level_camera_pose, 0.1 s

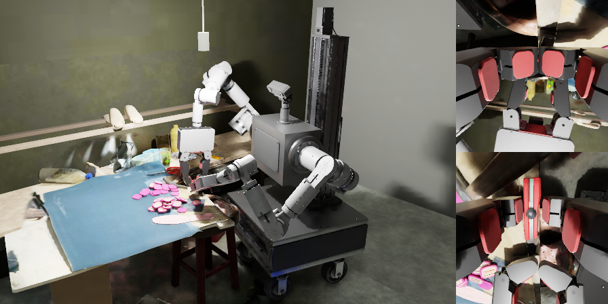R -175 841 1849, -8 100 -4, 91 9 41, 47. L -114 826 1782, -30 50 81, -94 0 -35, 1. Base. Camera 855, 0 34 94, 100 0 0
R456710712492600496591509541047 L471707695470550581406500465001 B500500500

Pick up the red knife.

R457710712493600497591508541048 L471707695470550581406500465000
